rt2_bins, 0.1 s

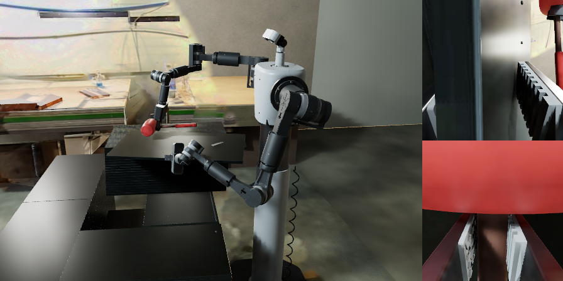R 609 -238 379, 21 1 -98, -20 -98 -5, 18. L 526 39 309, 15 -93 -34, -8 -36 93, 34. Camera 534 1775 1031, -10 -93 -34, -99 11 0

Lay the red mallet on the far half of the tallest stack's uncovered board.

0 142 110 127 128 125 133 255 128 128 128 128 128 128 255
